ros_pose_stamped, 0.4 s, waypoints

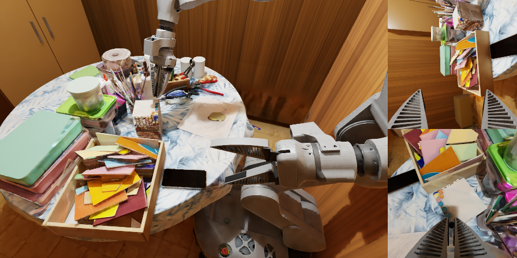R 664 -108 187, 12 41 -91, 96 -29 0, 10. L 367 255 289, 94 0 -33, -33 2 -94, 119. Camera 373 533 668, 15 -69 -70, -98 -21 0
right_pose: {position: {x: 0.6645, y: -0.1081, z: 0.1875}, orientation: {x: -0.784, y: -0.582, z: -0.174, w: 0.130}}
right_gripper: {position: 0.0103}
left_pose: {position: {x: 0.3666, y: 0.2549, z: 0.2892}, orientation: {x: -0.571, y: 0.582, z: -0.407, w: 0.411}}
left_gripper: {position: 0.1185}

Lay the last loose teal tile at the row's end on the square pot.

right_pose: {position: {x: 0.6649, y: -0.1104, z: 0.1857}, orientation: {x: -0.783, y: -0.583, z: -0.172, w: 0.127}}
right_gripper: {position: 0.0053}
